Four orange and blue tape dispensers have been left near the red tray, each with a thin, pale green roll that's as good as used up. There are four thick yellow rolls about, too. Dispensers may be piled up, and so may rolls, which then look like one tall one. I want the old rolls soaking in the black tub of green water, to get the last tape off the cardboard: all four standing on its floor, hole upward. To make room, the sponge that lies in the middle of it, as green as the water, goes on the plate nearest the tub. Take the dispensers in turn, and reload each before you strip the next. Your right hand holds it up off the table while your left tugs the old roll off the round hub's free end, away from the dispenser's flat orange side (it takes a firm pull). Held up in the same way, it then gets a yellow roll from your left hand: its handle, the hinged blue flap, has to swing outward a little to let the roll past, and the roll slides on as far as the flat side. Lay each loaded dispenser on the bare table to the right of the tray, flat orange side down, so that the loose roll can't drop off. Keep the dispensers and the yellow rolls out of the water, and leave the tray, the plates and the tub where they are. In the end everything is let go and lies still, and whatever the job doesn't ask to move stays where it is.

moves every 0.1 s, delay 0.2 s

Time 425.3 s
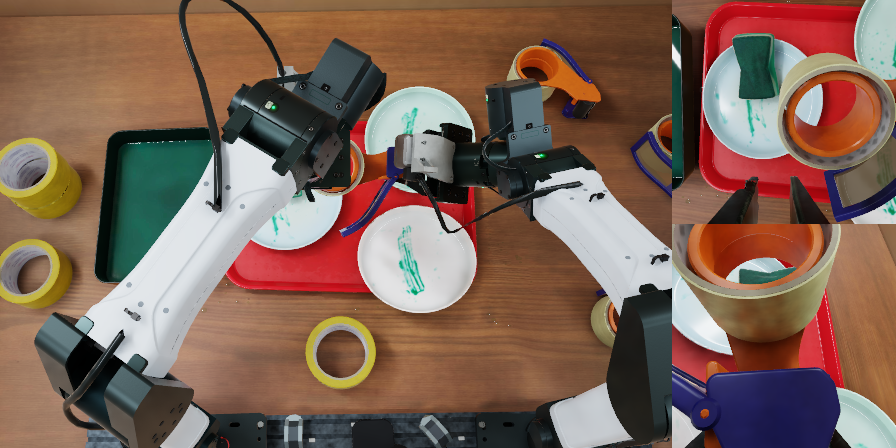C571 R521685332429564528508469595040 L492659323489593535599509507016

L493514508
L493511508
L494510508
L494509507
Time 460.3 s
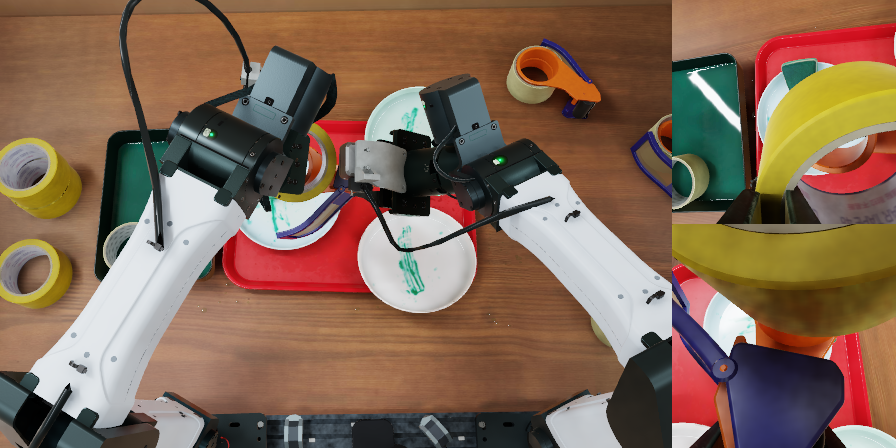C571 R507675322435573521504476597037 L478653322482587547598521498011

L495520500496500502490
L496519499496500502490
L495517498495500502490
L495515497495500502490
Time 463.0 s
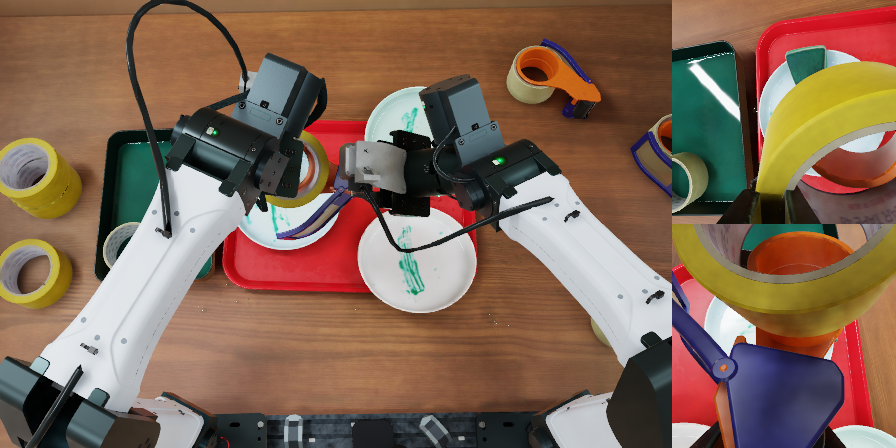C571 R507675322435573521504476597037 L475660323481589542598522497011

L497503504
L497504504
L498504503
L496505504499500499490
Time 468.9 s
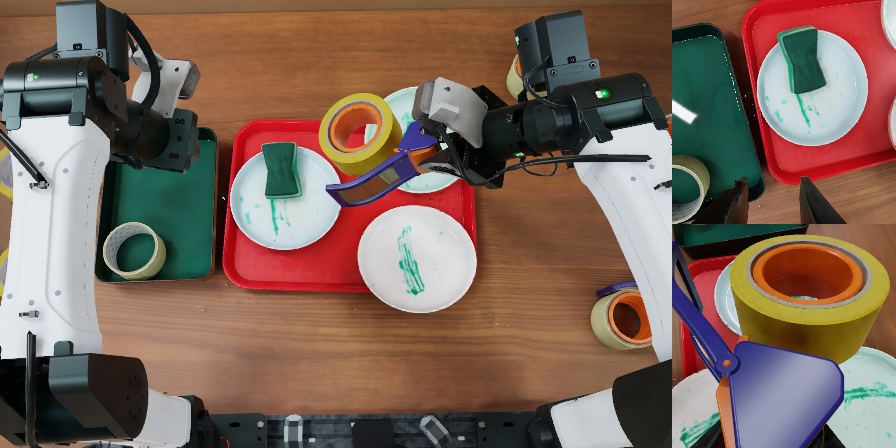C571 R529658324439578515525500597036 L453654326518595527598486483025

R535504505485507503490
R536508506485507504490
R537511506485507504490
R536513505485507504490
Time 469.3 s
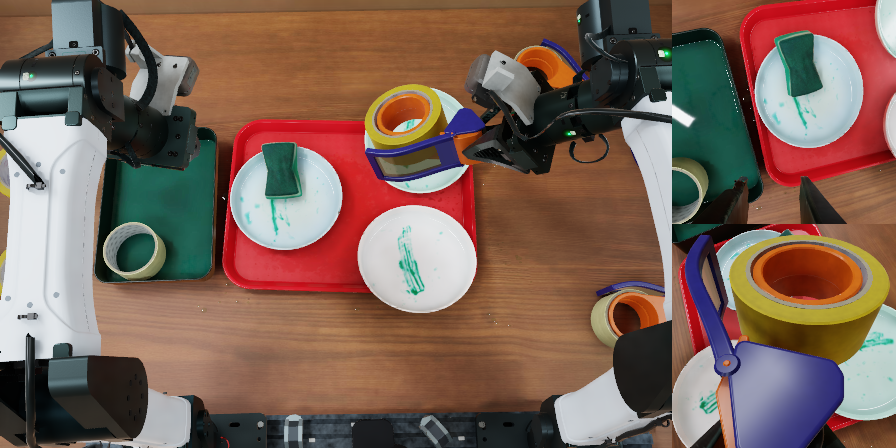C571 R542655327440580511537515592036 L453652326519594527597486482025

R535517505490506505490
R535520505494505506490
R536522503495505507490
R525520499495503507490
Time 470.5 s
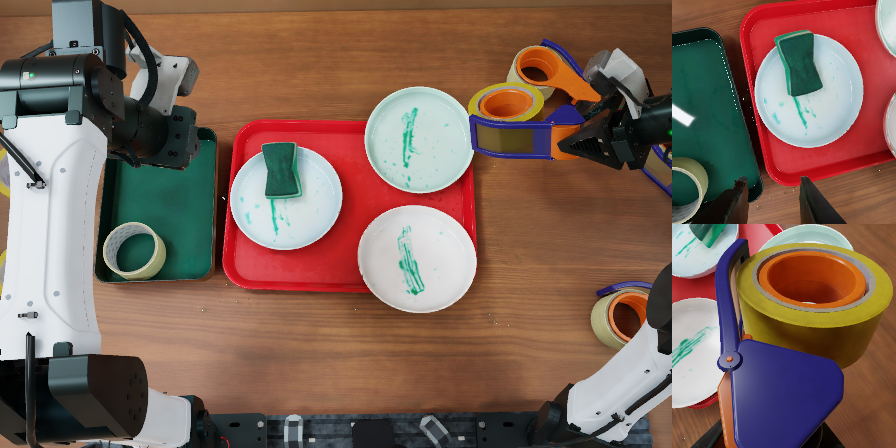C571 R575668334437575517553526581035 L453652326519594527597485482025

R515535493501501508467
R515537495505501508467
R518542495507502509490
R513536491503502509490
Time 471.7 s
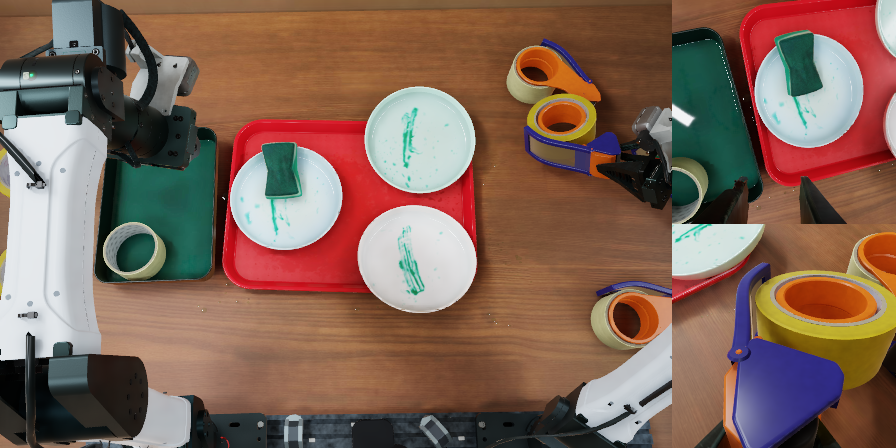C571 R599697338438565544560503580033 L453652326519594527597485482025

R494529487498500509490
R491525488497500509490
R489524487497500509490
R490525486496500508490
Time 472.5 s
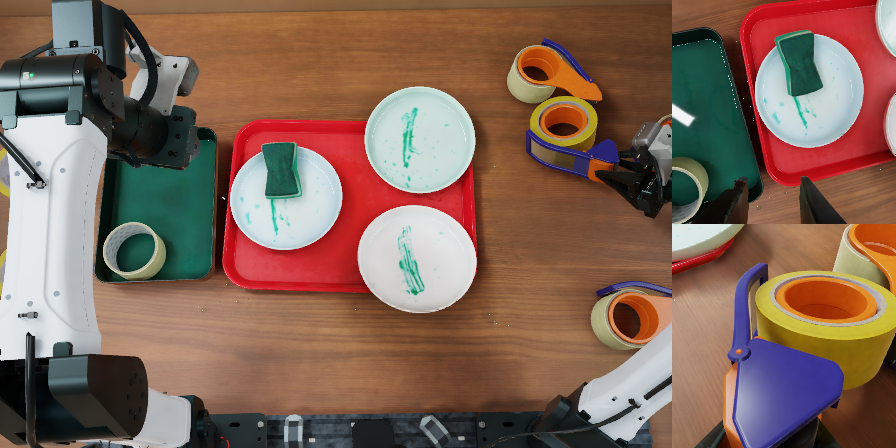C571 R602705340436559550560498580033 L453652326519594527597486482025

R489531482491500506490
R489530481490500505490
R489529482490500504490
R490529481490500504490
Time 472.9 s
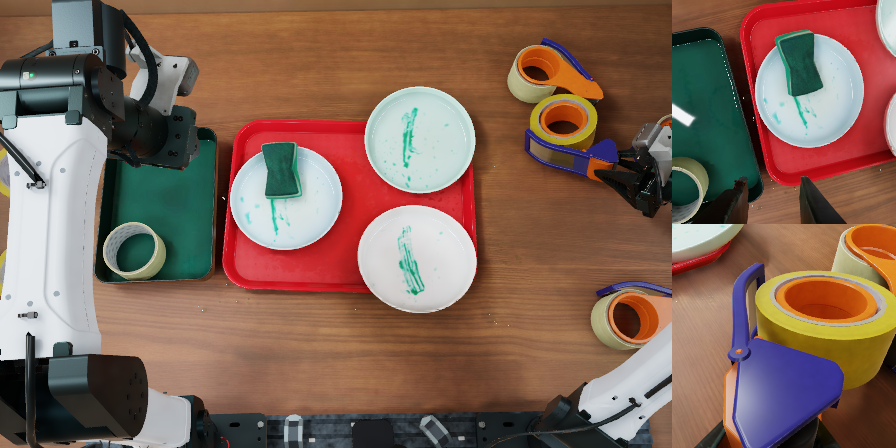C571 R602706340435557551561497580033 L453652326519594527597486482025

R490529481489500504490
R490529481489500504490
R490528481489500504490
R492527483490499503490
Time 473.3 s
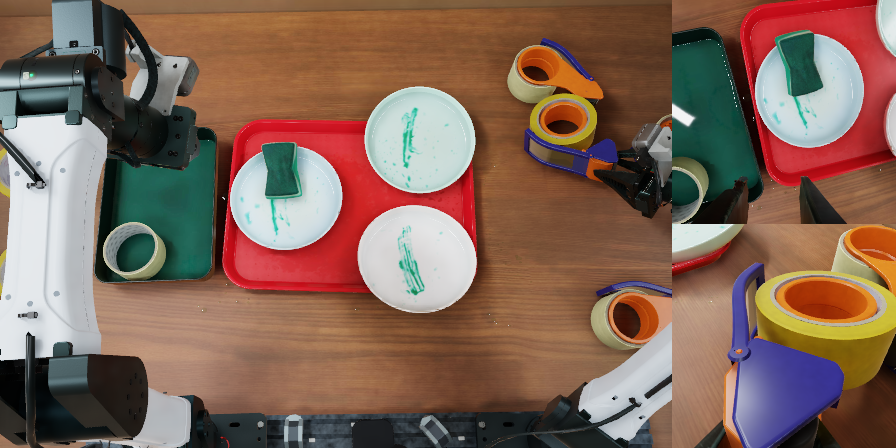C571 R602706340435556552561497580033 L453652326519594527597486482025

R495523487491499500490
R496517491493499498490
R498508495496499497490
hold
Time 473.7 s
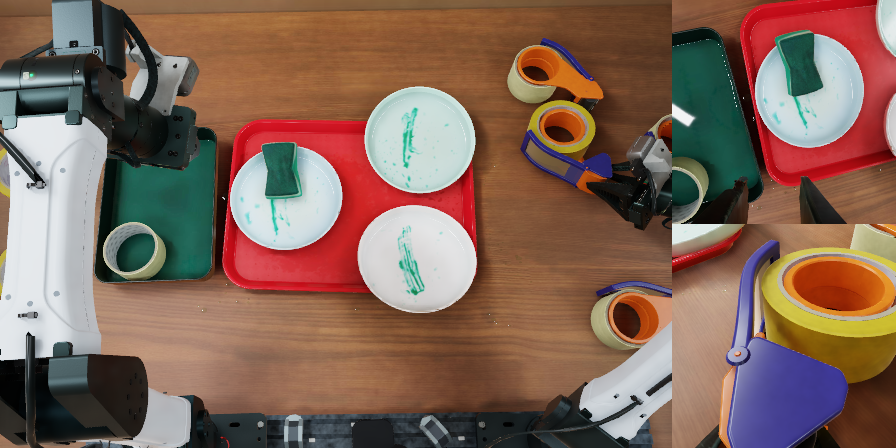C571 R600712336433556548561505579033 L453652326519594527597486482025

R500498501
R500498501
R500497502
R500497502
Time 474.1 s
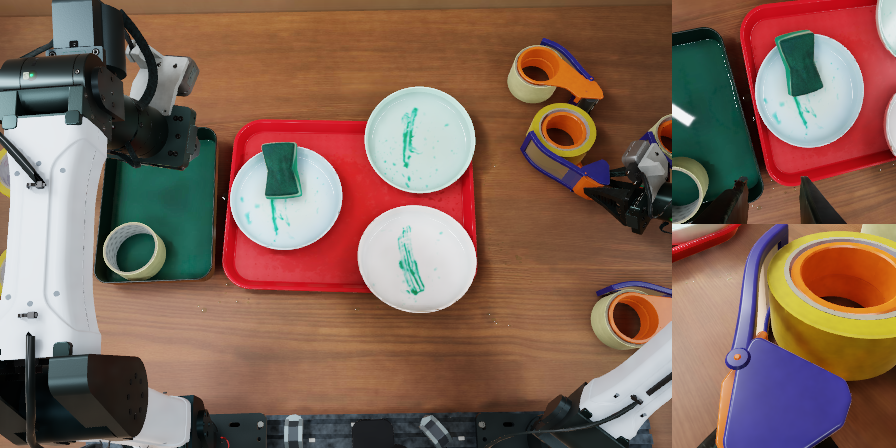C571 R600713335433558547561506579032 L453652326519594527597486483025

R500497502
R500496502
R500496502
R500496502
R501496502
R501497502
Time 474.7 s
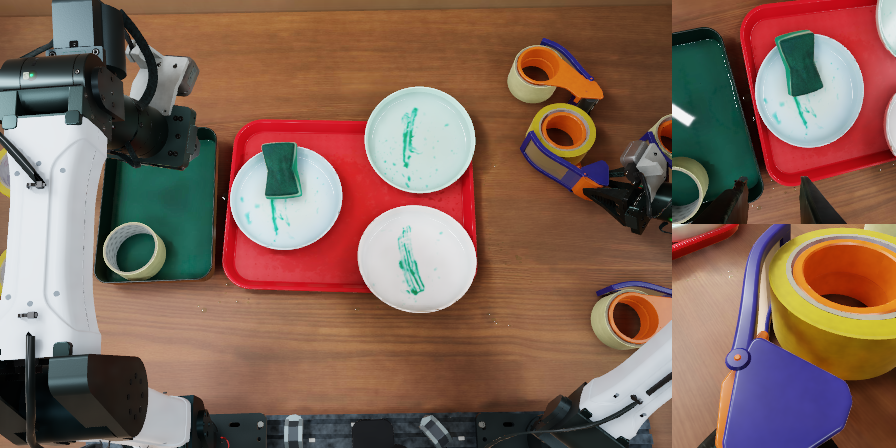C571 R600713335433558546561507579032 L453652326519594527597486483025

R501497502
R501497502
R501497502
R501497502
R501497502501500500527
R501497502501500500527
R501496502502500500522
R502494502503501502500
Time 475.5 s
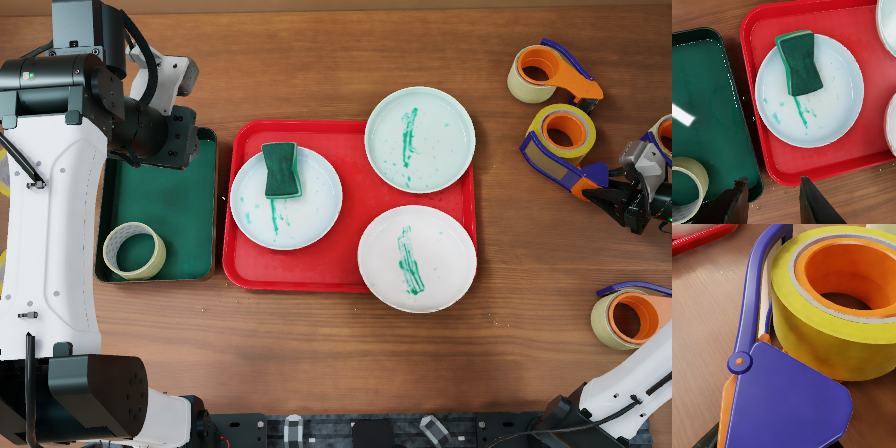C571 R599714335434560545560507580046 L453652326519594527597486483025

R502494502503501502500
R502494502502501502500
R509489497502501502500 L510512503499497502540
R516483492503501502500 L519523506497494504540
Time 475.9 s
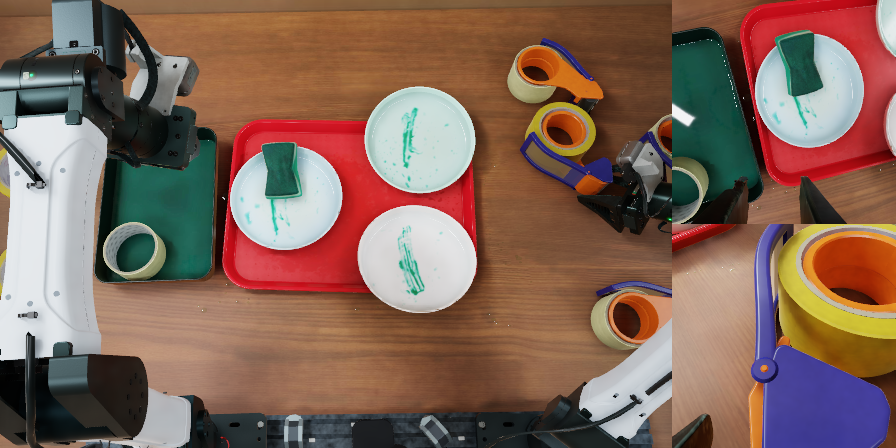C571 R599714335434561544560507580057 L453652326519594527597486483025

R519482490503501501500 L523530505495493504523
R521480490504502499500 L526535503492492504505
R520479490503502498500 L525539505492490505500
R517480490502502499500 L524537504492490506500
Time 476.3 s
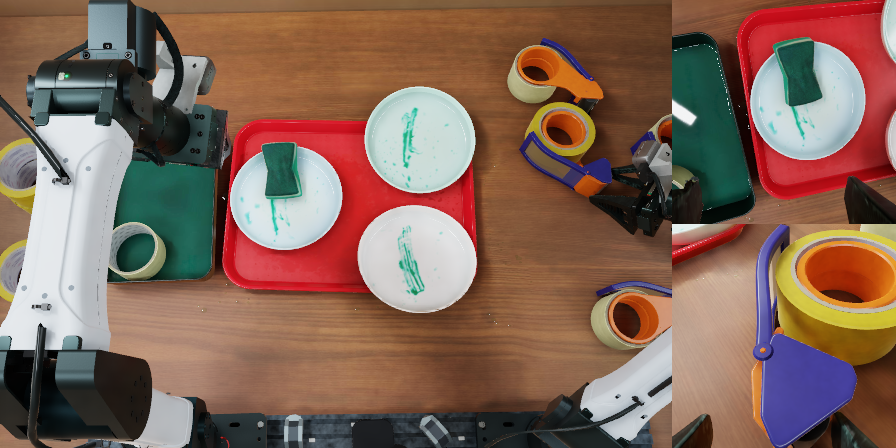C571 R603710333433559545561508579057 L459657329515595528598488487068

R521475491500507498500 L524538503492490506500
R523471490498511497500 L523537504493489506500
R523468490496514498500 L523537504493490506500
R525472488493517499500 L524538503493489507500
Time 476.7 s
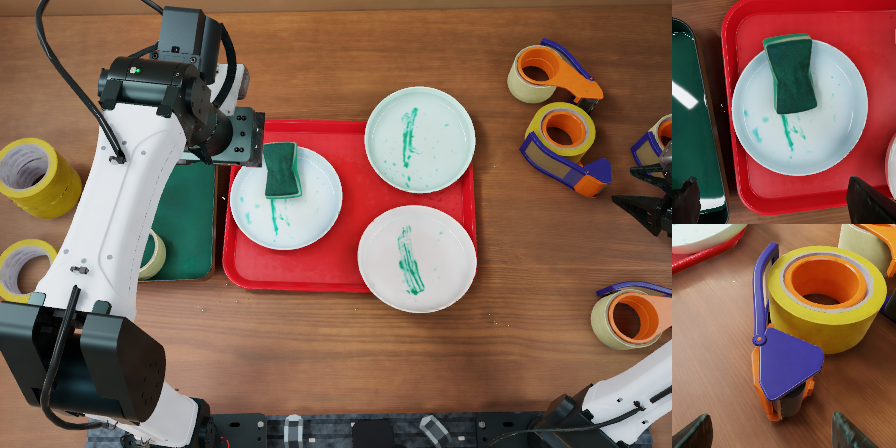C571 R608702330436559549564505577057 L468667333509597523600492496069

R526479486491519501500 L525539504493489507500
R524488486490518502500 L523534504495490507500
R527493484489521502500 L514521503497493505500
R530497483488524501500 L506507502500495503500
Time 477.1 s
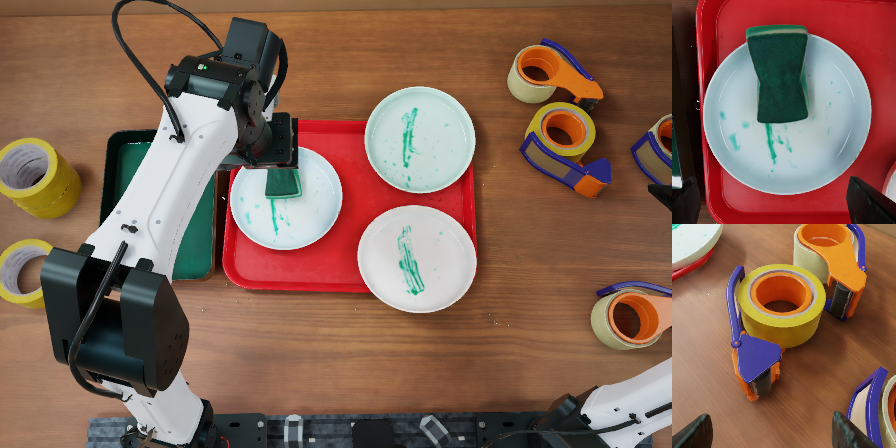C571 R616689328447562558575501566057 L476678335501599515600499505069

R533505479487527502500 L503498503502498501500
R534513477486529503500 L504497503
R533526477486529505500 L504498502
R530533478486527506500 L504498502
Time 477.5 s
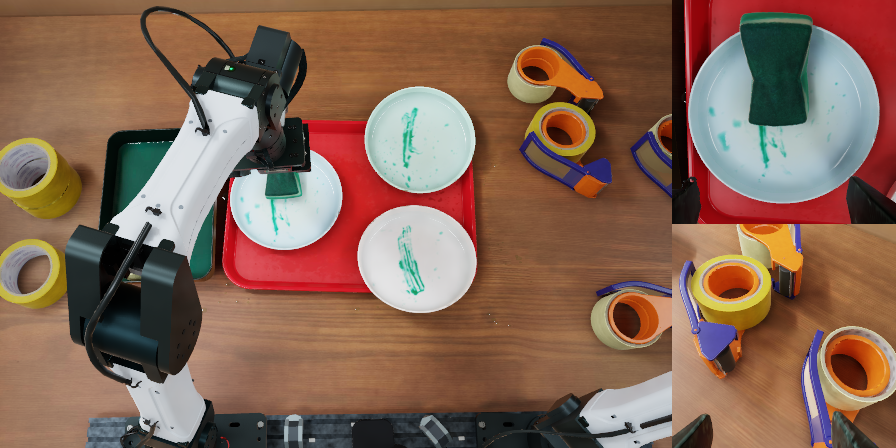C571 R626683326465566566587498549057 L478682336497599512599502511069

R521532480488522507500 L504499501
R515532482489518506500 L503499501
R512530485491515505500 L502499501
R510529486492513504500
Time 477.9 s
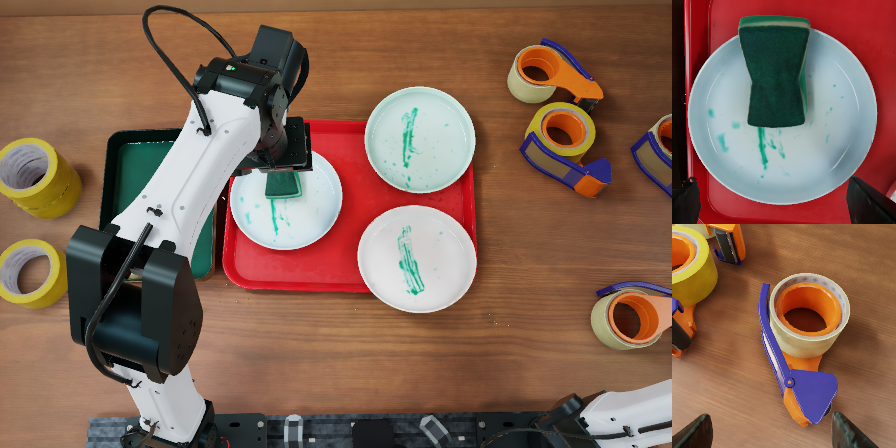C571 R634688323480571568596500528057 L479682336497599513599502510069

R508527486493511504500
R506526486493510505500
R505525487494509505500
R504525488494508504500
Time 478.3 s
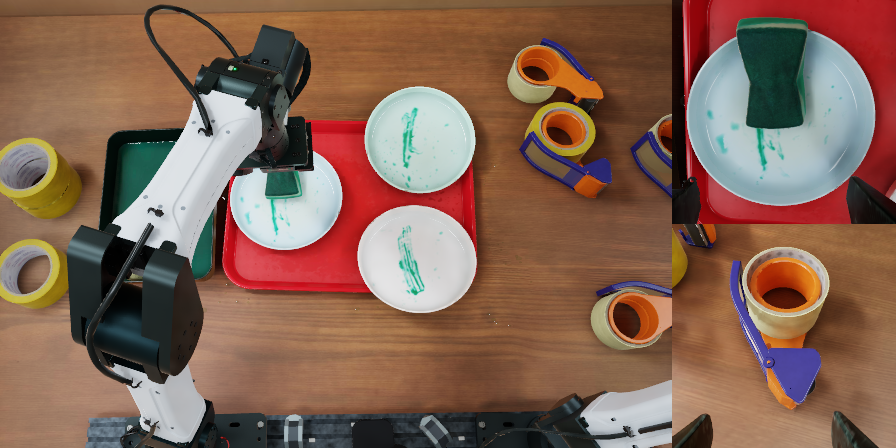C571 R637692321487573567598501519057 L479682336497599514599502510069

R503526488494508505500
R503526488494508505500
R503525488494507505500
R501524488494506505500
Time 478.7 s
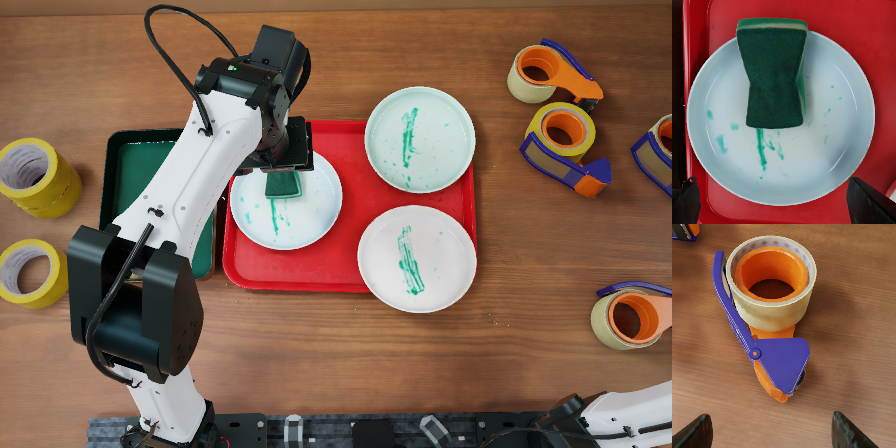C571 R639694321491573567599500514057 L479682336497599514599502510069

R499523489494505505500
R498522490494504505500
R498522490495504505500
R498521490495504505500
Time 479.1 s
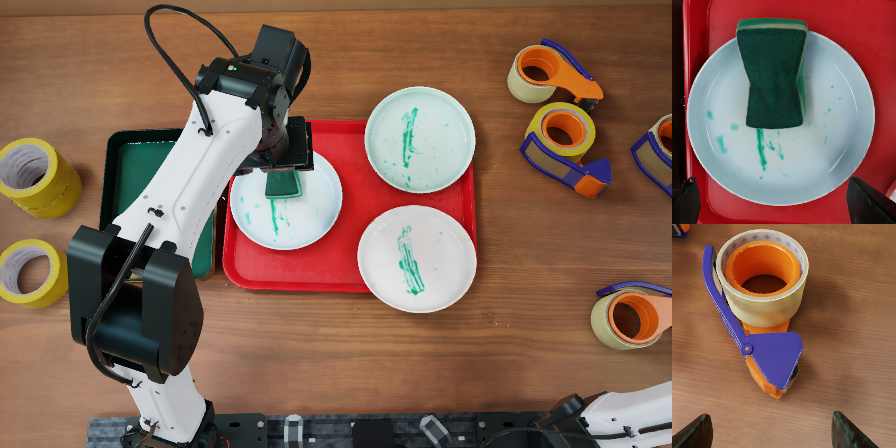C571 R640695321492574567599500512057 L479682336497599514599502510069

R499519492496503505500
R500514495497502503500
R499509497498501502500
R499504499
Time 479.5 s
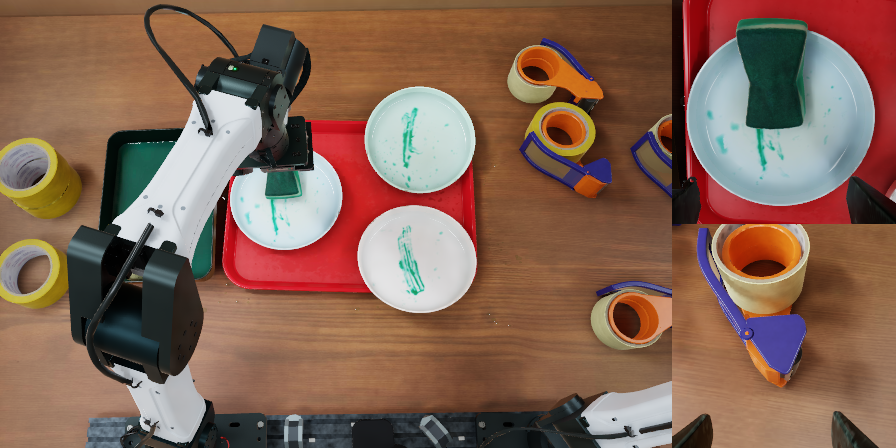C571 R639698319492576565600503509057 L479682336497599514599502510069

hold
hold
R499508507 L499510506
R499515514500498501500 L498519512
R496522518500498502500 L496529514
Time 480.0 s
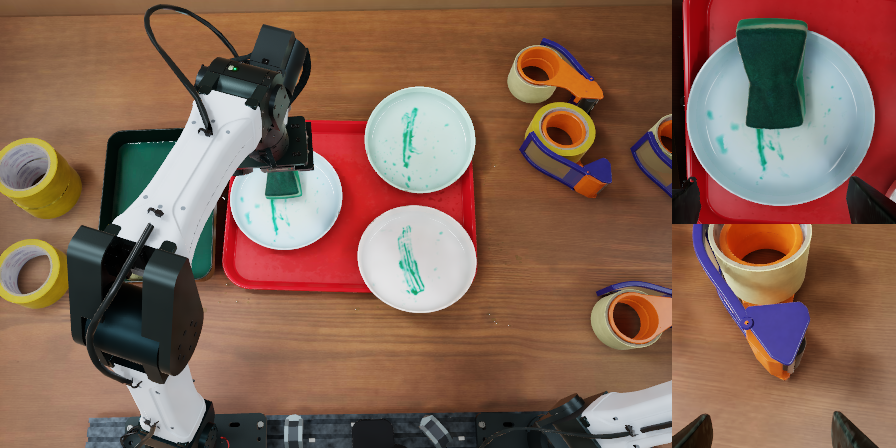C571 R639700318492576564600504508057 L479682337497599514599502510069

R494523522500497502500 L493536513497500501500
R494518525 L492537512497500501500
R494516525 L489538510496500502500
R497511522 L488540505495500502500
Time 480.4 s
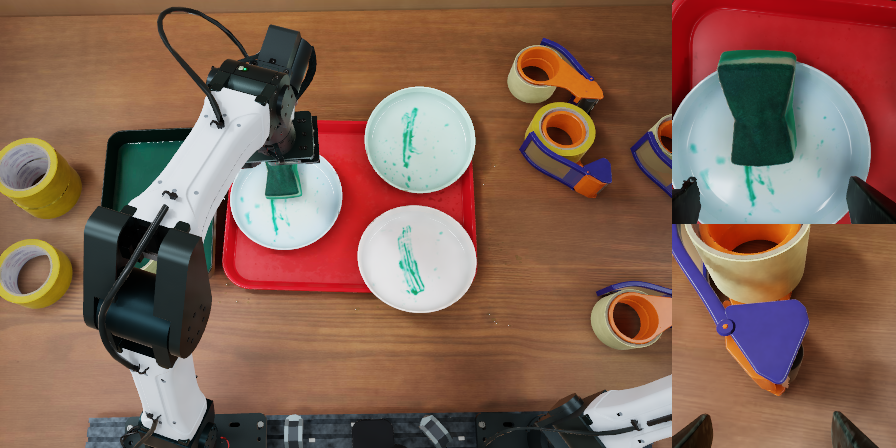C571 R640708322490576564599505509057 L481688343498598518600500510069

R498506518 L488538501495500502500
R501501515 L489534497495500502500
R501498515 L488530494494500502500
R501498515 L488528493494500502500
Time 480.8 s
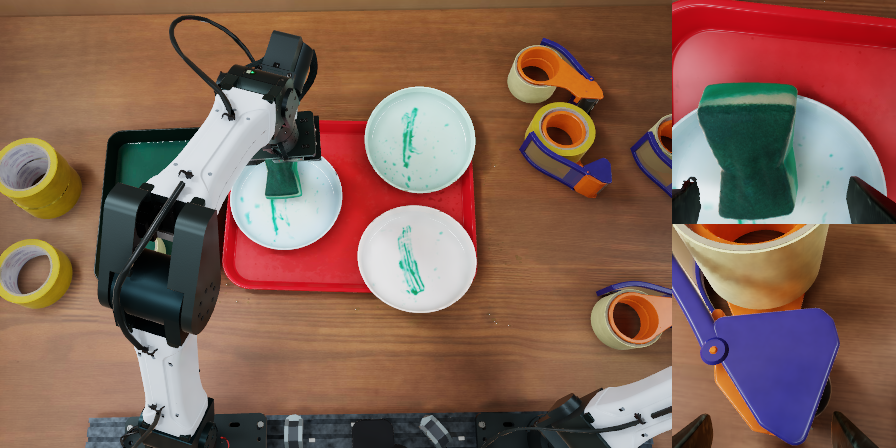C571 R638714327488577563599507509057 L481697348498598519600500509069

R501497515501499498500 L488526492495500502500
R502496514501499497500 L488524491495500501500
R503493513502499497500 L488523491495500501500
R504492512502498497500 L488523492494499501500
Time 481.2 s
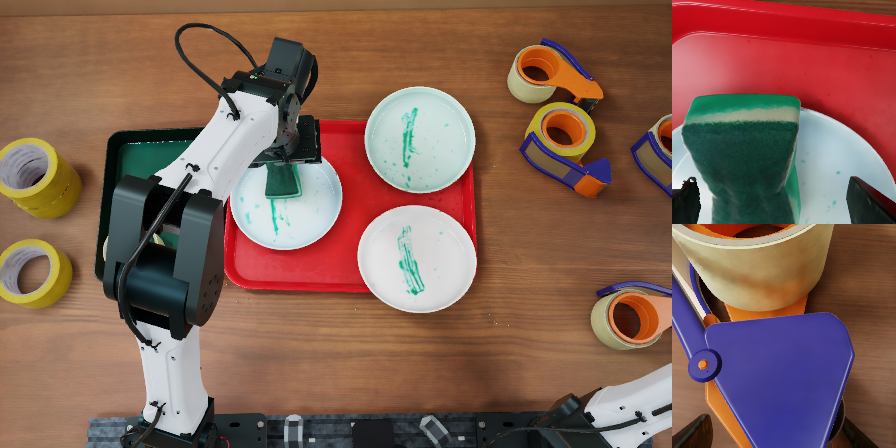C571 R637716328488577563599508509057 L481701349498598519600500509069

R503492510502498498500 L489524491494499501500
R503492510502498497500 L490523491495500501500
R503491510502498497500 L490520491495500501500
R503491510502498497500 L490518489494500501500
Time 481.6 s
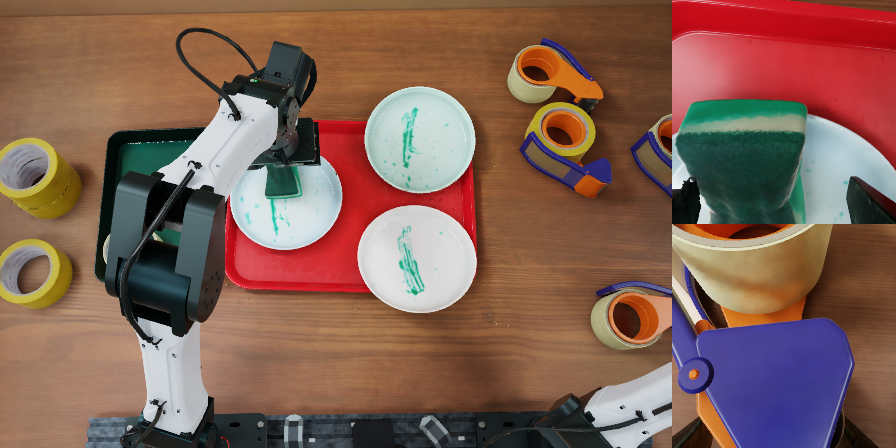C571 R638716329489577563599508508057 L480704349498598519600500509069

R502492509502498498500 L490517489494500501500
R500496505 L490517489494499501500
R499499502 L490517489494499501500
L491516490494499501500
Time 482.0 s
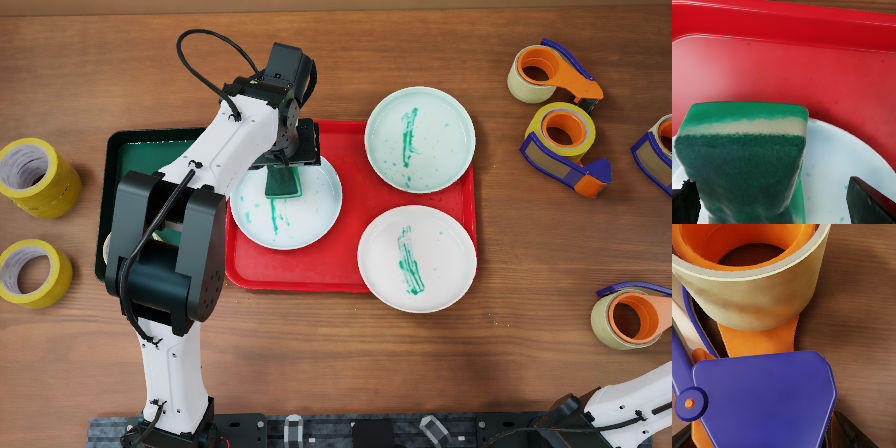C571 R639714331490576564599505509057 L480705349498598519600500509069

L494513491495500501500
L499503496
R499500500500500500460 L502495500501501500467
R499499500500500500460 L502494501501500499467
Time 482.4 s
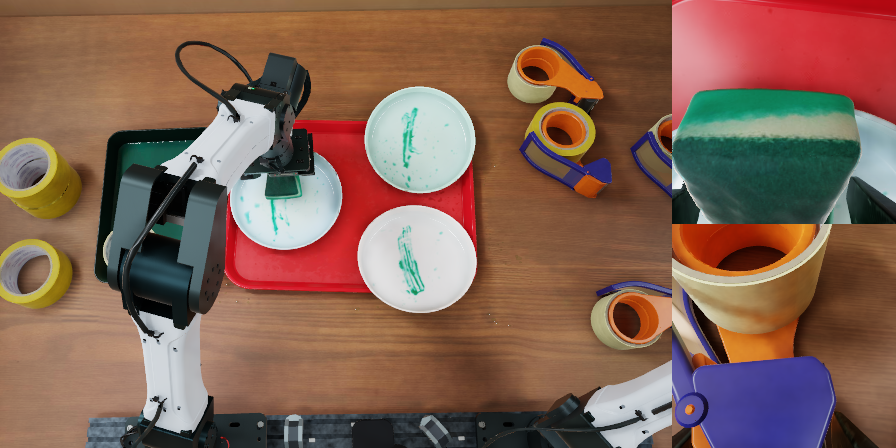C571 R638714331490576564599505510057 L478710347496599513599503510069

R500499500500500500462 L502494501501500499484
R500499500500500500461 L502494502501500500492
R500499500500500500461 L502494502502500500492
L501494503502500500492
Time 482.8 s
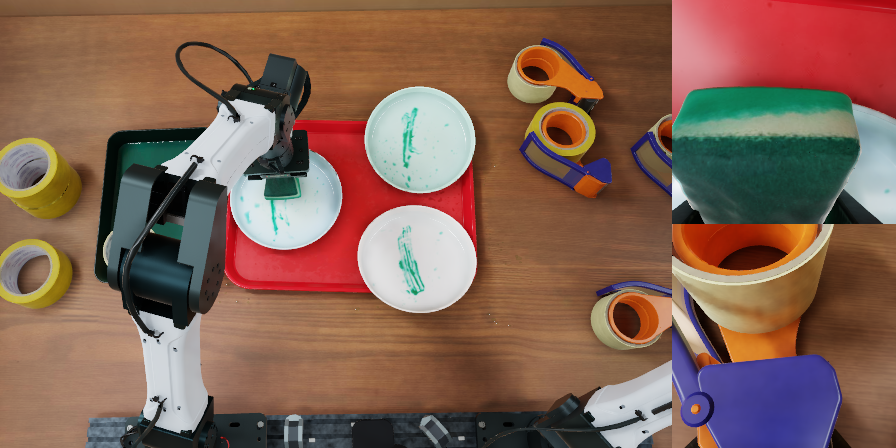C571 R638714331490576564599505510040 L478710346496599513600503510045

L502494503
L502494503
L502495503
L501495503
L501495503
L501495503
L501495503
L500495503
L500496503
L500498502
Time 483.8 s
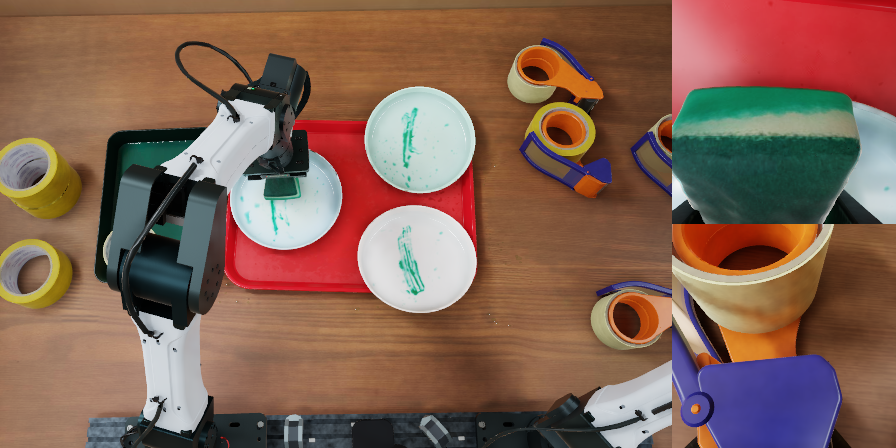C571 R638714331489576564599506510040 L478710346496599513600503510045

L500499502
L500499502
L500499502
L500499502
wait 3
R500488500 L501495495498500500490
R500477500 L502489489496500500490
R498466503501499499490 L503490480493500500490
